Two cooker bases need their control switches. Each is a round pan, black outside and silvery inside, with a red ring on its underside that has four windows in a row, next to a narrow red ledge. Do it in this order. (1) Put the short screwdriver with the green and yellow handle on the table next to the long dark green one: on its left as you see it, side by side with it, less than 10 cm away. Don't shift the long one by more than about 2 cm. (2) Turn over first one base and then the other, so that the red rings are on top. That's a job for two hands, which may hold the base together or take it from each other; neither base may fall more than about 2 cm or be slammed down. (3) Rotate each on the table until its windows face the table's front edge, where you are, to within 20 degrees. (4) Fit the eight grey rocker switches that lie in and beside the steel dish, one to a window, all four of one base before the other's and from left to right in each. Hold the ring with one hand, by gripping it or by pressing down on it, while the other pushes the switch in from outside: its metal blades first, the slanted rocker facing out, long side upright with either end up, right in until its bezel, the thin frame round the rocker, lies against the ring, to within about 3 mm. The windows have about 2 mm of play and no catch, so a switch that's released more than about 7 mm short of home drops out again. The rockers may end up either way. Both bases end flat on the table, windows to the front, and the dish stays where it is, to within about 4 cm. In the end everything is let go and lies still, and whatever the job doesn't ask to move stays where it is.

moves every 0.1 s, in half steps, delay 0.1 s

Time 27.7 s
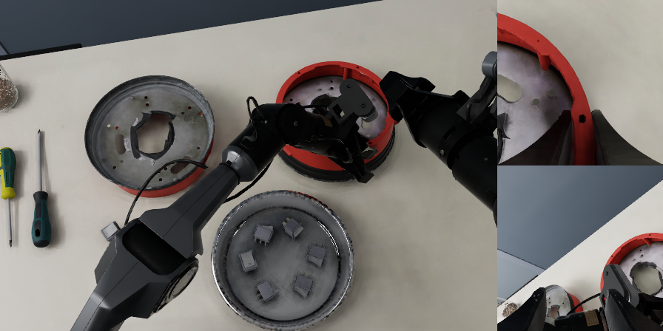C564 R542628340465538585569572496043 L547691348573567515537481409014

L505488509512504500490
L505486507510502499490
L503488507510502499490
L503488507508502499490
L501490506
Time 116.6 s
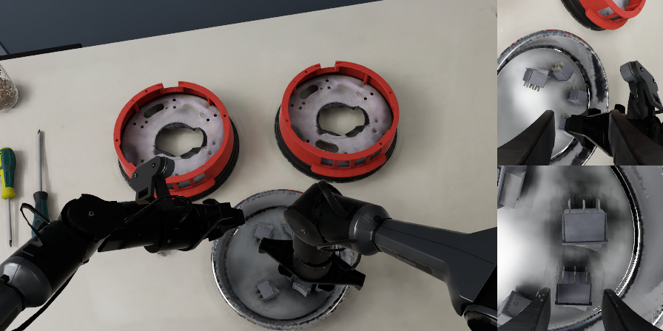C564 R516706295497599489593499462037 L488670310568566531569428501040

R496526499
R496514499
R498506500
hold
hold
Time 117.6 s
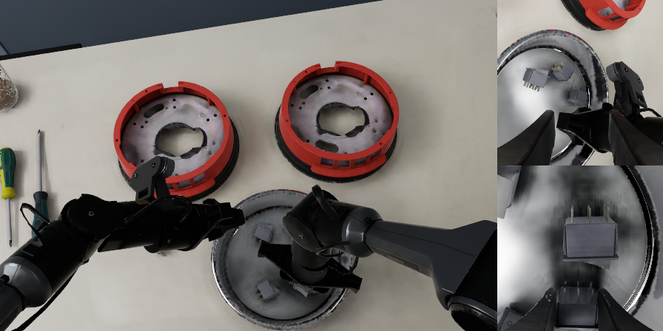C564 R515709295496599489593500463028 L488670310568566531569428501040

R500500500500500500473
R500500500500500500473
R500486498
R500474500
R495444505499500506490 L491500491
R492418515498500512490 L482500481500498500500
R472408538499498534490 L476504470500496500500
R459412559500496555490 L473502464
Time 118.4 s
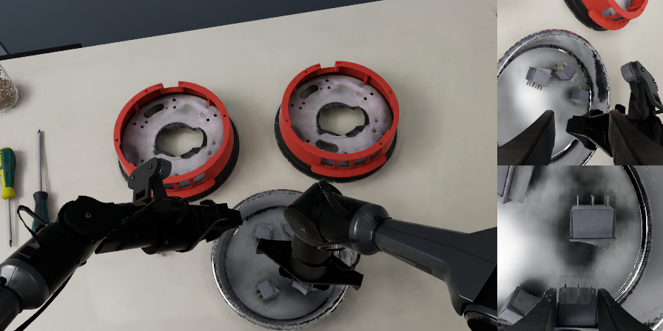C564 R513700296490599487593505464028 L486671308568566532569428503040

R444420579510490570490 L498504488
R434424592519484580490 L523506511502504498500
R429424601533480578490 L542514528504506501500
R431424603542480575490 L553522536504506501500
R446436583538484556490 L544522529
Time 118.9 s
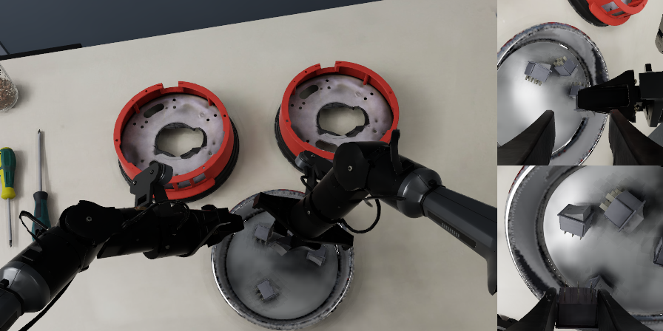C564 R501687311445583492582552476028 L490673310569565530568427502040

R460450565533488539490 L529518520
R478470539519494521490 L515510510
R490482525510498512490 L507504505
R497486518505502505490 L504502503
R500488516506502503490
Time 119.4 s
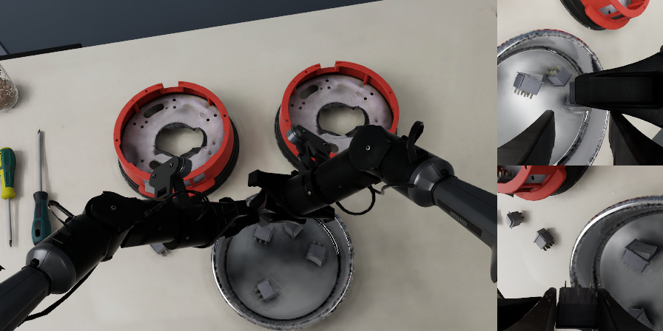C564 R496682318432573498573568487028 L493675312569565530568427502040

R502490514
R502490514
R500490512
R499490508
R499494504
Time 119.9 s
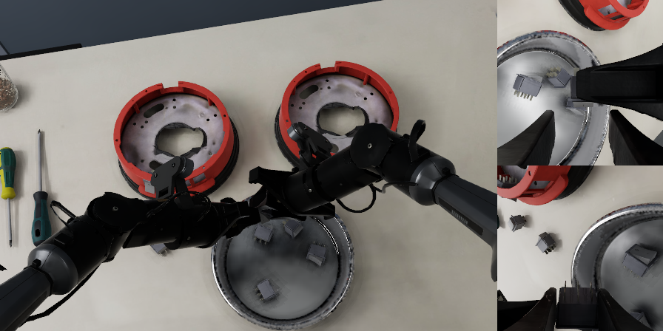C564 R496682319431573499572568488028 L493676312569565531569427501040

R500496502
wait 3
L506504501
L514510504
L518514505498498500500
L519516507
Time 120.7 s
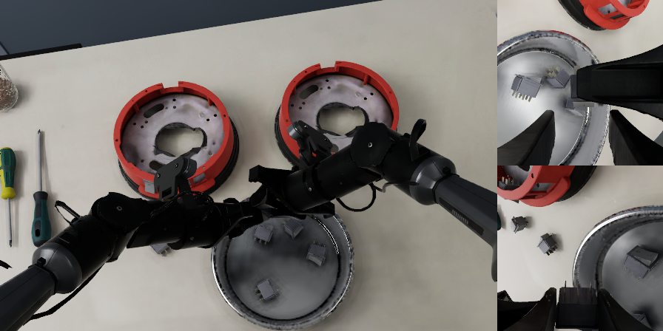C564 R496681319431573500572568488028 L495677313569565531569427501040

L517514507
L513512506
L509508505
L509506505498498500500
L511508506
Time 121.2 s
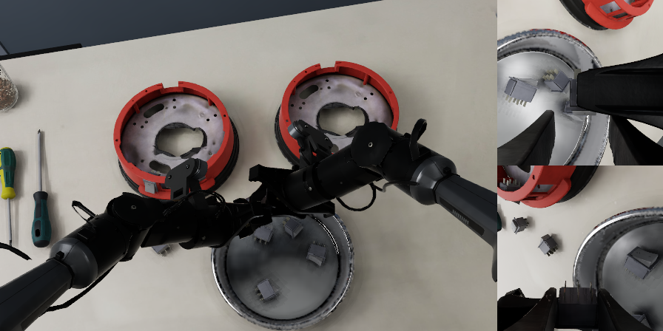C564 R496681320431572500572568488028 L498680313569566530569427502040

L511508506
L507504505
L503502505
hold
hold
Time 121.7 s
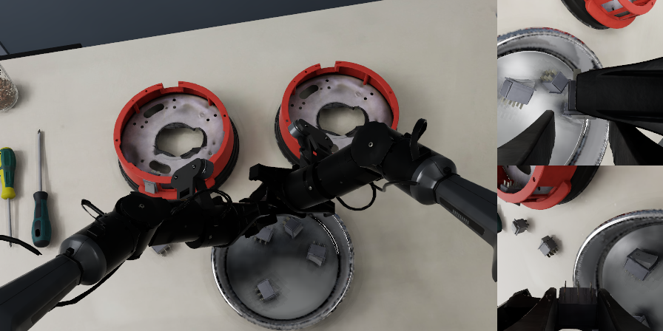C564 R496681320431572501572568488028 L500681314569566530569427503040

L497498504500498500460
L497498504500498500460
L498498502500498500475
L498500502500500500477
L498500500500500500477
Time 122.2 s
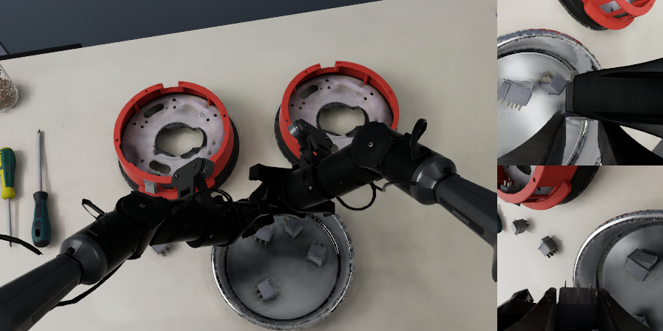C564 R496681320431572501572568488028 L500681314569566530568427503024

L498500500500500500477
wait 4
R500500498498500500514
R500500498498500500513
R508492499498500500509
R516484502
R519476523509492495500 L486506502501500506490
R520474543520486489500 L469512504504502515490
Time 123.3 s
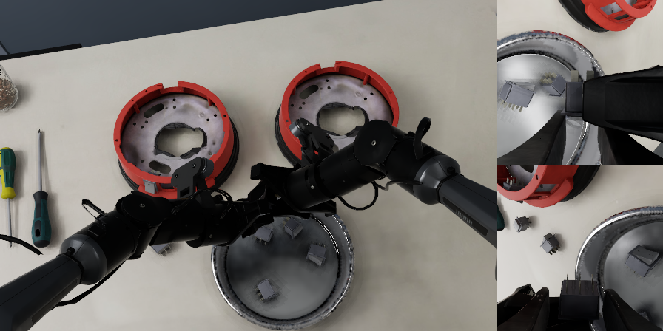C564 R497679320431572500572569489039 L499681314568566531569428503024

R497488580537474479489 L436524509510504532490
R472506607550464473489 L407532513516506547490
R455524629557458466487 L387538514522510560490
R446532636564456463491 L375542514525512566490
R445532644568458463488 L371542512525514566490
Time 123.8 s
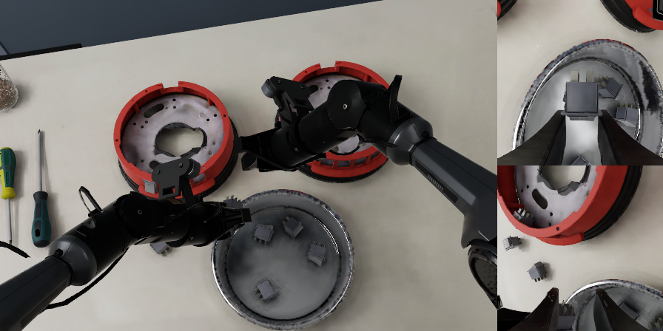C564 R491677341442581509579553529021 L483688316547582534588453492024

R444528648570460466491 L369542513525516566490
R444526648568462465491 L380536519524516558490
R445526646568464465494 L391532525521516552490
R454532621559472470492 L422520533517512535490
R466538598550478477495 L450512541513508524490
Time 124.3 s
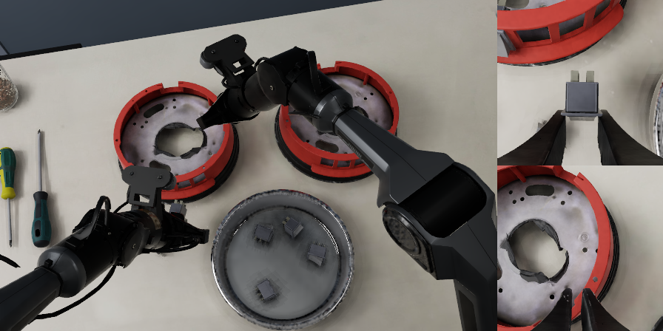C564 R479683369455584532574514566000 L459696319517589543597492477024

R481544560531488484500 L475510537506504513490
R491548533519492493500 L488506531503500505490
R496538516510496497500 L497500524
R497530510506498499500 L498498514
R499522508 L501498510
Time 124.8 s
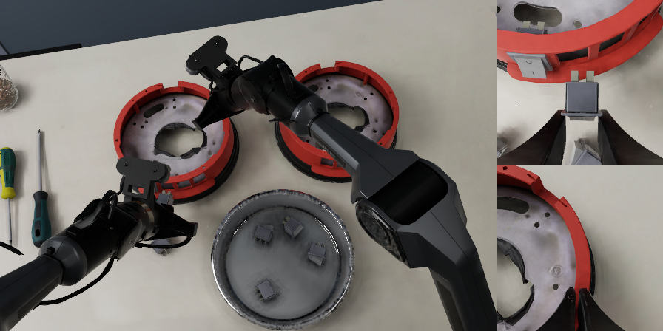C564 R477691375458582540571502571000 L456697323513589544597498476024

R499516506 L501498508
R499516504 L501498508
R499514504 L501498508
R499514504 L501498508
R499514504 L499498504
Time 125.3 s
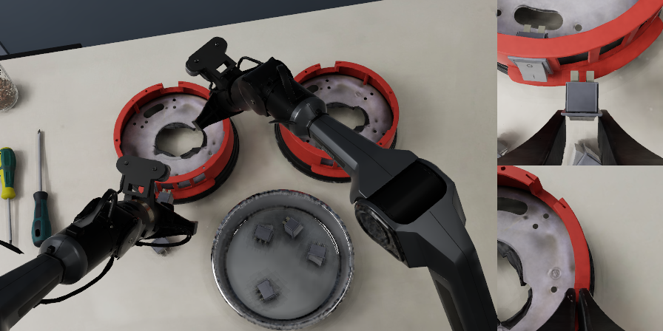C564 R476691376458581541570500571000 L456697324513589545597498476024

R502514500
R502512498
R502512498
R503512496
R503512496
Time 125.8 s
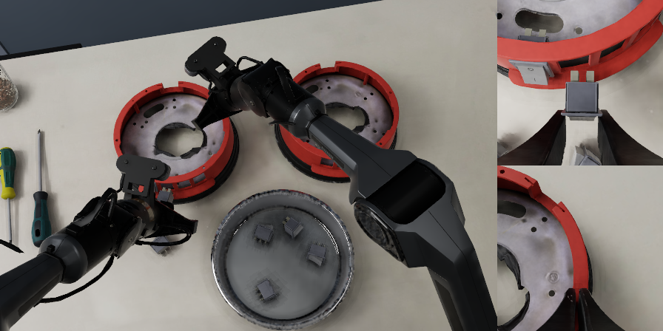C564 R476691377458580542570499571000 L456697324513588545597498476024

R503510496
R502510498
R502510498
R502510498
R502508498
R502508498 L499502504
R502508498 L497506508
R502508498 L498504512
R502508498 L500504512500498500490
R502508498 L502502512
R502508498 L503500510
R502508498 L503500510
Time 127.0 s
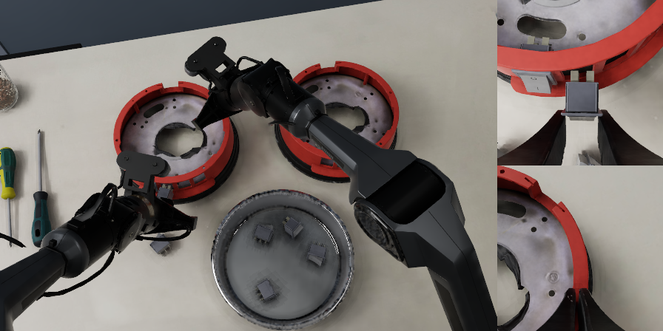C564 R476691377458580542570499571000 L456698326513588545597498476024

R502508498 L503500508
R502508498 L501502504
R502508498 L500504502
R502508498 L496504501
R502508498 L493506503498496500490
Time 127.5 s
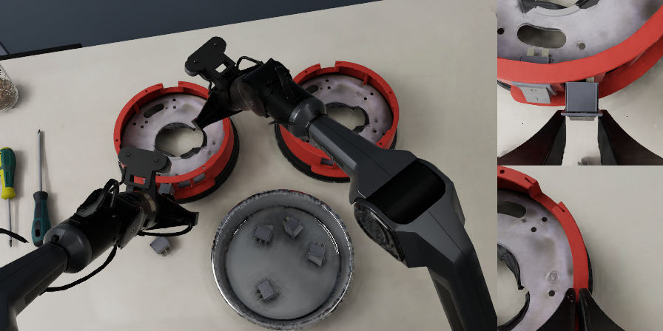C564 R476691377458580542570499571000 L456697328513588546597498476024

R502508498 L492506503
R502508498 L493504503
R502508498 L497502506
R502508498 L499502508
R502508498 L499502506
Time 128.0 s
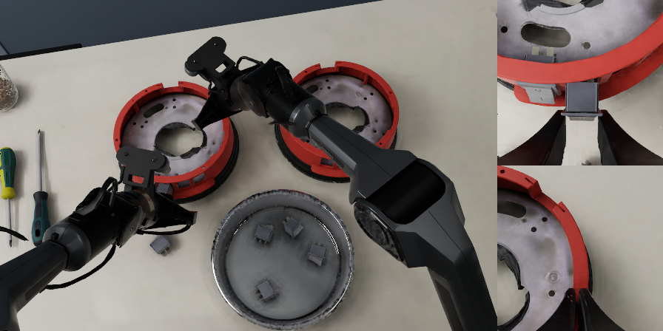C564 R476691377458580542570499572000 L455698329512588545597498477024

R502508498 L499502504
R502508498
R503508496
R503508496
R502508498
R502508498
R502506498
R503506496
R502508498 L504498503491490505490
R502508498 L509496507481482507490
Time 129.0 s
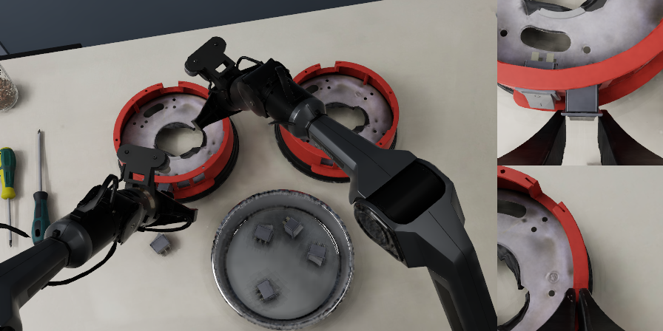C564 R476691377458580542570499572000 L455698330512589545598498479024

R502506498 L511496510479474507490
R503508496 L511498508479476507490
R503506496 L510500503485480506490
R503506496 L508500503489488506490
R503508496 L506498501493496505490
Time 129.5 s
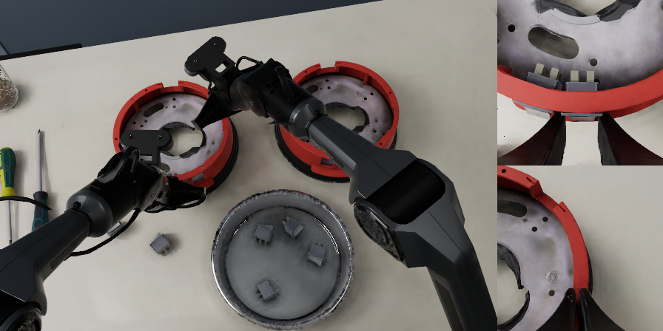C564 R476691377458580542570499572000 L456698332502594534600499497024

R503508496 L506498501
R503506496 L506498501500502502514
R502506498 L506498501502502500507
R502506498 L506500503
R503506496 L504500501
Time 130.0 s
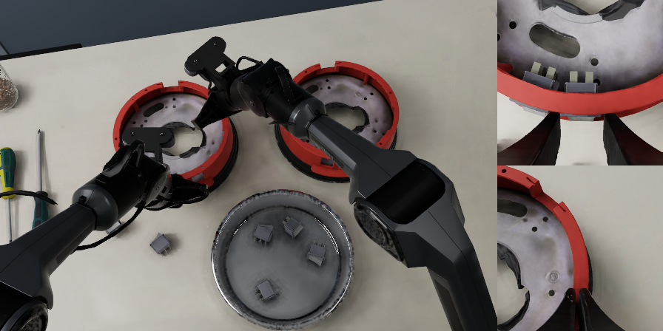C564 R476691377458580542570499571000 L456698332500595532600500498031

R502506498 L504500501
R502506498 L504500501
R502506498
R502506498 L502496484500504502500
R502506498 L500494472
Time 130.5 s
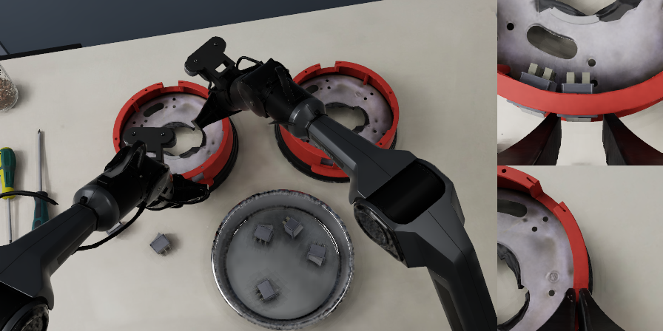C564 R476691377458580542570499571000 L457698332500594533600501497031

R503506496 L499492465
R503506496 L498490473
R502506498 L496490483500502500500
R502506498 L497492490
R502506498 L497494492500502500470
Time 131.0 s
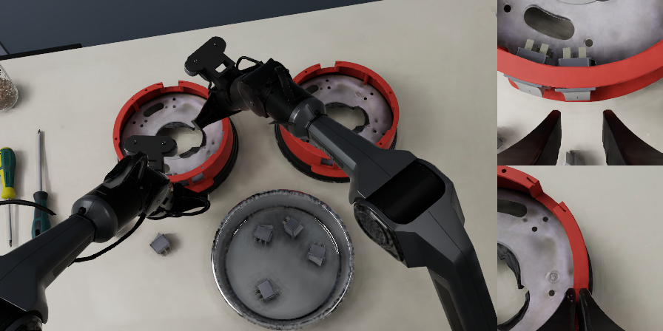C564 R476691377458580542570499571000 L457697328500595532600501496031

R502506498 L497494493500502500470
R502506498 L497494493500502500484
R502506498 L499494494
R502506498 L499494494
R502506498 L499496496
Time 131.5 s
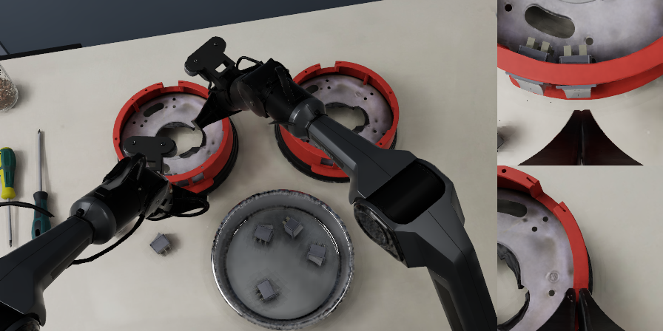C564 R476691377458580542570499571000 L457697328500594533600501495000

R503506496 L497498504500498500500
R502506498 L497500510
R502506498 L496500516500494498500
R503506496 L495498520500494498500
R503506496 L495500520
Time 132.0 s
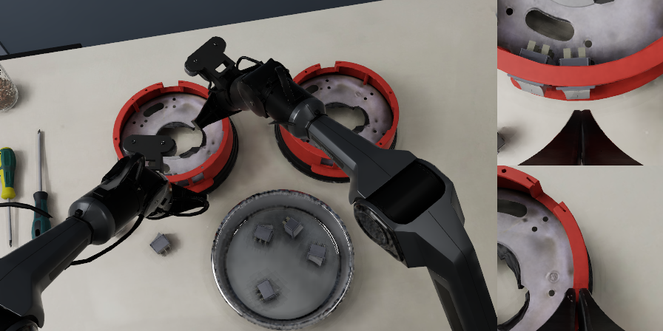C564 R476691377458580542570499571000 L457696329501594534600501495000

R502506498 L493504517
R502506498 L494508515
R502506498 L495508509
R503506496 L493508505
R502506498 L493508503
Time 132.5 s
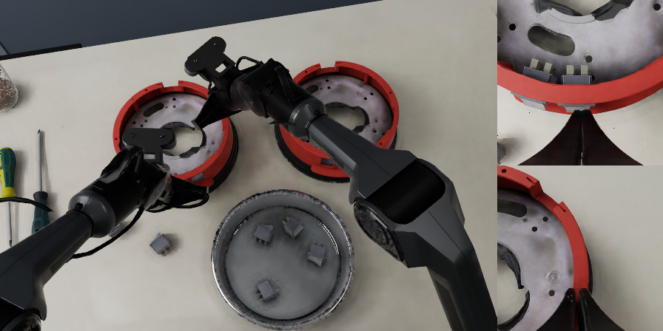C564 R476691377458580542570499571000 L457695331501594535600500495000

R502506498 L493508503
R502506498 L493508503
R502506498 L493508503
R502506498 L495506503
R503506496 L497502504
R503506496 L497500504
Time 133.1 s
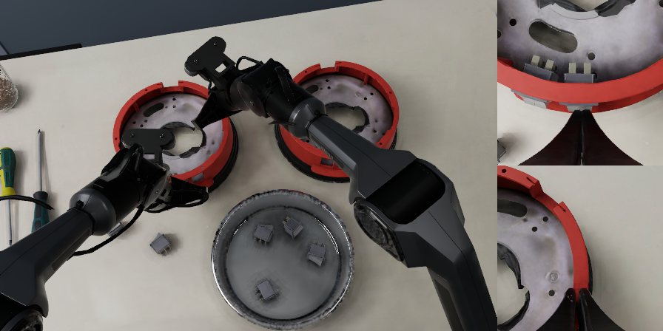C564 R476691377458580542570499571000 L457696331501594533600500497000

R502506498 L499500504
R503506496
R503506496
R503506496
R502492498
R500478500
R505452493496502499500
R510428483494506499500
R533430452484516500514 L503496490
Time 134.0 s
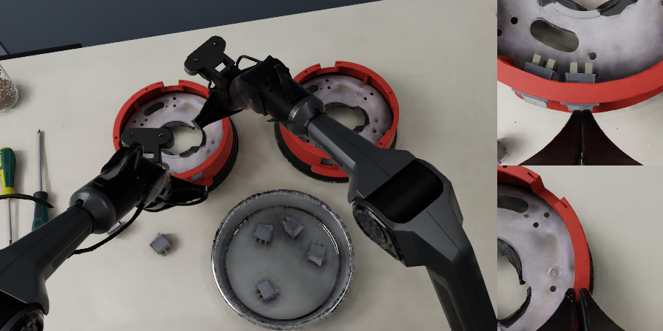C564 R478691375461583539571501571000 L456696332500595533600501497000

R551430425477526503509 L505492479
R567440402475536504509 L520476460501498490514
R572442393475544504500 L530458446503494480507
R575448389477548505510 L561434442506488460512
R575452388479552505508 L587420444508482443508
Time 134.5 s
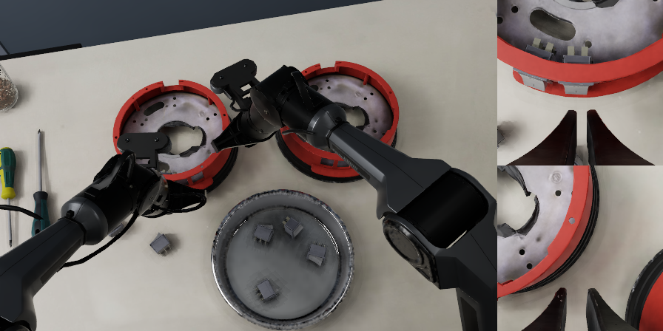C564 R494691352476595522587511549017 L459691327507593535600492501010

R575458388481556503510 L604408450508480432517
R573462387482560501507 L612404453508480428513
R569466387484568500510 L610408455504484432518
R567472386484572496508 L603412456503486436513
R560478395489576492511 L580432463501490452508
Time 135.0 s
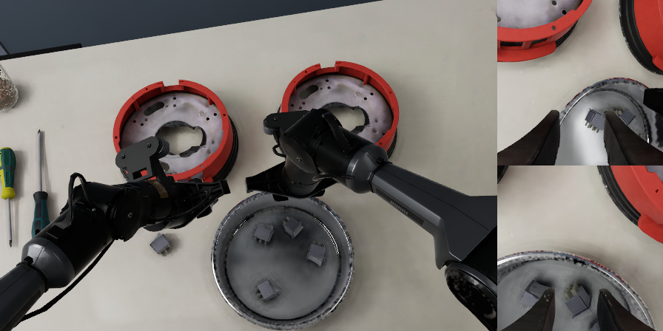C564 R513692324492599509600508504033 L480672320543579545583447515038

R552484402491578491507 L559450470499494465500
R534500432497562493500 L534474477499498482500
R516516460502546498500 L517488480499502492500
R497516490507524505500 L509494483
R484512510511512510500 L507496483
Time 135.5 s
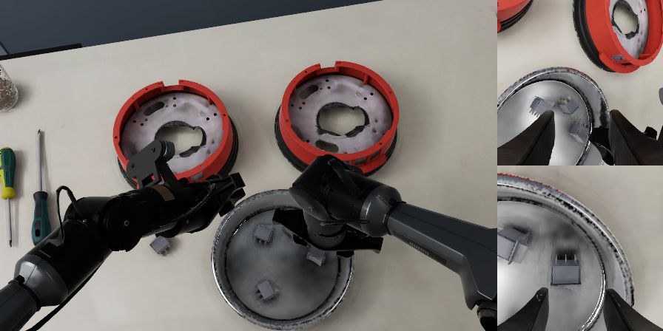C564 R525697306508600500593492465040 L487667318551572547574435518040

R475498521512504512500 L507496483
R475488521512502512500 L506496485
R477482519510500512500 L504496488
R479480519510500512500 L503498492
R479480519510500512500 L501500494
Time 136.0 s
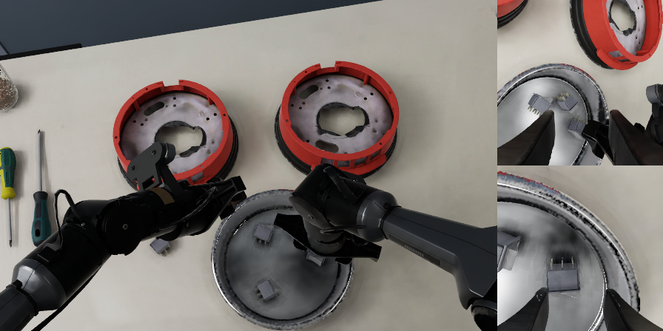C564 R524700306507600500593493464040 L488666317552571546574435517040

R479480519510500512500 L501502496
R481480518509500509500
R486482514507500507500
R490486511505500505500
R493492507
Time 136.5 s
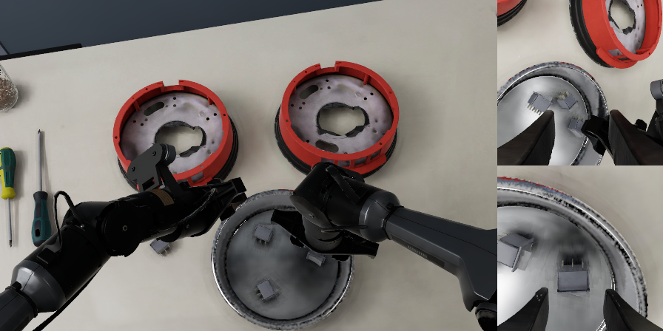C564 R522698308504600504593498463040 L488666317553571546574435517040

R497496504
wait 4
R498508500500496500500
R498516498500490500500
R498532498500484500500
R501550494498480500500
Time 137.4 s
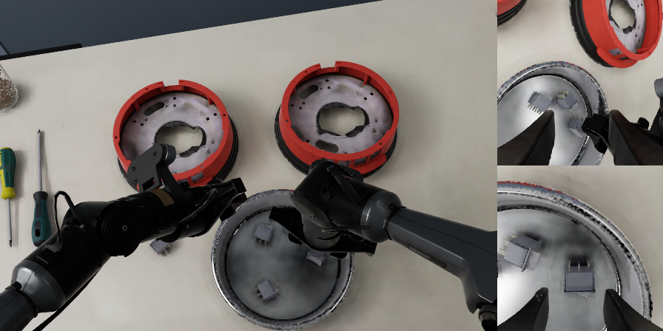C564 R521698309502600506594501466040 L488666316553571546574435517040

R505560493496484497500
R507562493496488497500
R507550493497494495500
R507540493497496495500
R507528493497496495500
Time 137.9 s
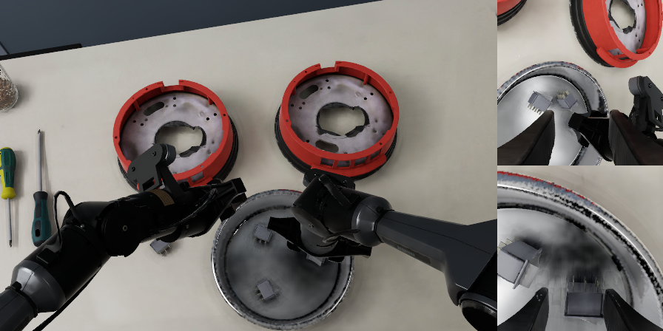C564 R520707310501600507596501472040 L488666316553571546574435517040

R509520491
R509516491
R509514491
R510514489
R510514489496498497500
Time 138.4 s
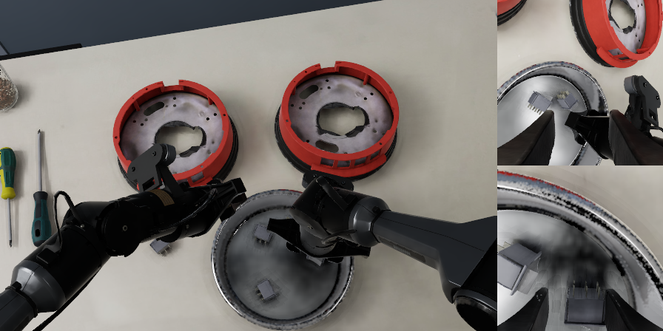C564 R520708309501600506596501472040 L488666316553571546574435517040

R507510493496498497460
R505506497498498498460
R502502498498500500473
R502502498498500500473
R502502498498500500473
